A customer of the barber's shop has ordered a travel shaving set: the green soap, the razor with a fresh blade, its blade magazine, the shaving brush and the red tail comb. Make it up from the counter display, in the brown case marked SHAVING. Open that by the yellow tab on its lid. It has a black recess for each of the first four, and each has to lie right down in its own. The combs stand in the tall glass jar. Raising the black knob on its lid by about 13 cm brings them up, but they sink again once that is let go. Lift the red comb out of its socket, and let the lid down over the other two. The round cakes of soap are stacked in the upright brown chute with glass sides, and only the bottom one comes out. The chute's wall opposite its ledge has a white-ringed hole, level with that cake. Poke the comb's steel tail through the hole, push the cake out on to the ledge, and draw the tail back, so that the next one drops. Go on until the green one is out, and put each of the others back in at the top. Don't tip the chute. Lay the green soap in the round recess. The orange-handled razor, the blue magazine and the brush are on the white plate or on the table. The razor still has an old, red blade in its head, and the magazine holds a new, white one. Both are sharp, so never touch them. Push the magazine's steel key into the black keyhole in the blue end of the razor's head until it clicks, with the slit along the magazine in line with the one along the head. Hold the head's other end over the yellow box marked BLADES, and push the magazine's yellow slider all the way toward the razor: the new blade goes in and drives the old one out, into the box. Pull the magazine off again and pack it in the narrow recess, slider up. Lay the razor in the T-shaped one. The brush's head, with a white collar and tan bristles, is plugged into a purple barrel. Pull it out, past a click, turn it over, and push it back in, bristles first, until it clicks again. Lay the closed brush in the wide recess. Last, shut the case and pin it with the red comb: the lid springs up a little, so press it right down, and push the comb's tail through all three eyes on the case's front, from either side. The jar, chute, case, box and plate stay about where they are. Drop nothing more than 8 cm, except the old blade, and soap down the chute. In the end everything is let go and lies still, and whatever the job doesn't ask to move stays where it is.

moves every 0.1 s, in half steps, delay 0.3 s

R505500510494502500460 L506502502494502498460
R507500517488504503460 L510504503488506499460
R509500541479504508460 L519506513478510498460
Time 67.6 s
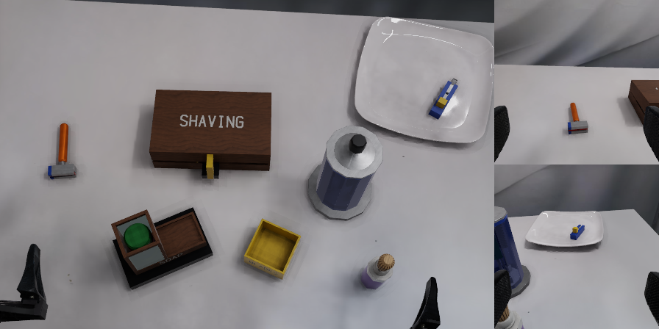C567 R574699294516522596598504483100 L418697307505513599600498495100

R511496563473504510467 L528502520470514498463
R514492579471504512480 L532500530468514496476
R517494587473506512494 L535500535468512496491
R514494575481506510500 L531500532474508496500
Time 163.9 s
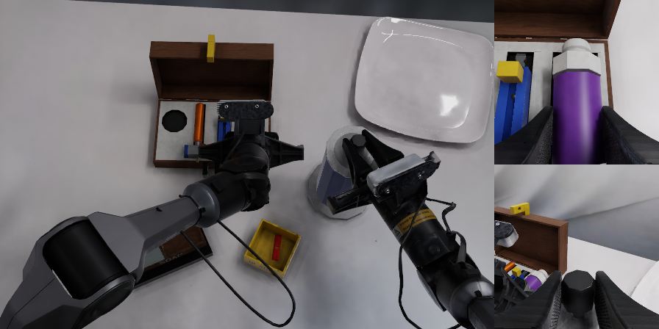C567 R539698347458518589591500542023 L504737365505576565600496497034

R500480498 L500500500500500500514
R500462498 L500500500500500500509
R500440500 L500500500500500500506
R500426500
R498420498
R498418498
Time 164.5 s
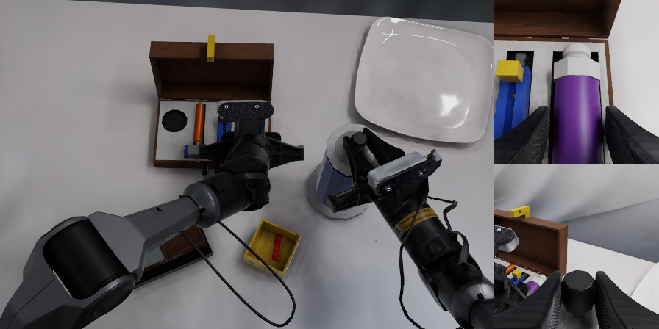C567 R539695347459518589591500542023 L504737365505576565600496497042

R500418496
R500416496
R500418496 L500480496
R500420496 L499460492
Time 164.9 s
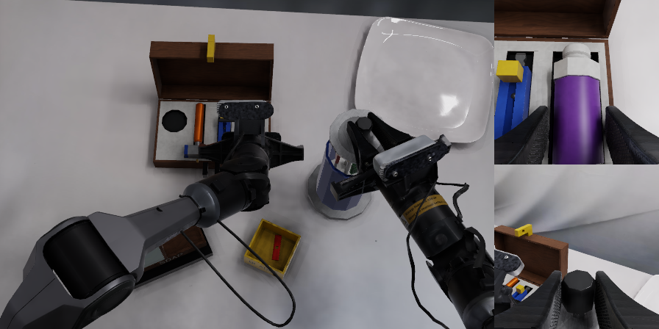C567 R539684347459518589591500542023 L504737365505576565600496497042

R500430496 L501434486500506498500
R502440496 L505416484500512498500
R502460496 L507420485498524498500
R502474496 L509432487496532498500
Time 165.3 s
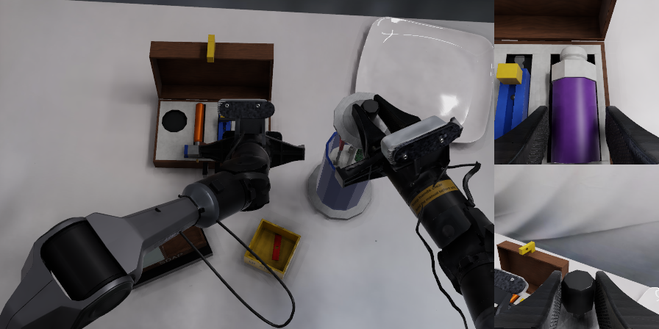C567 R538672347458518589591500542023 L504734365506575565600496495042

R502484498 L515442489498538498500
R504486498 L517446491498542496500
R504486498 L519448488500544496500
R502488498 L519446486502544496500
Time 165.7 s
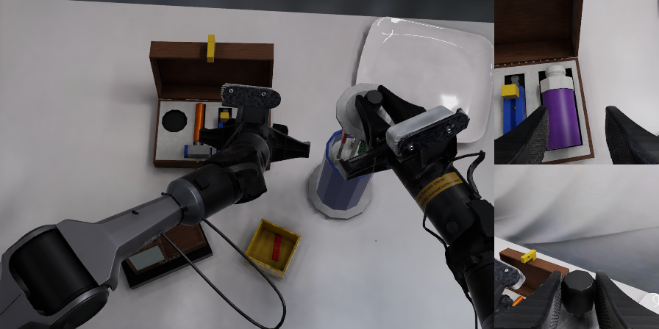C567 R539667347458518589591500542023 L507721362516575564598495481042

R502490498 L521446486504544494494
R502492498 L521444486506544494494
R500494500 L521444486505544492500
R500496500 L523442484505544492500
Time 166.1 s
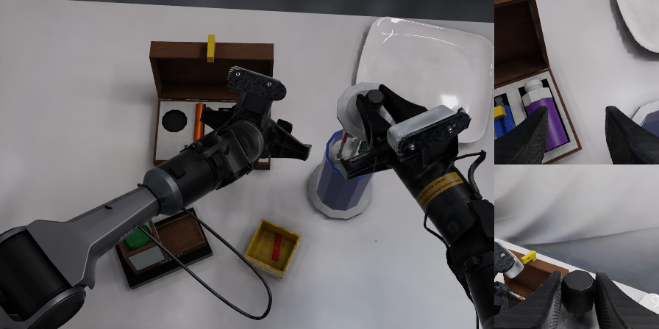C567 R539667347459518589591500542023 L511713360533575557590494457041

L523438486507544489500
L523438486509544489500
L521442482509542489500
L521446480507542487500
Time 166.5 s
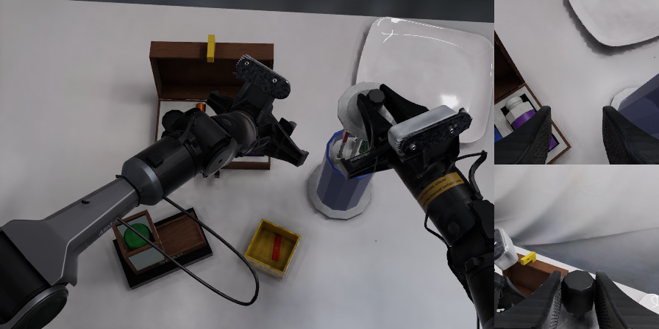C567 R539666347459518589591500542023 L514706358548573548576493435038

L518446479507544487500
L518446479507544485500
L516448477509544485500
L516450477509544483500
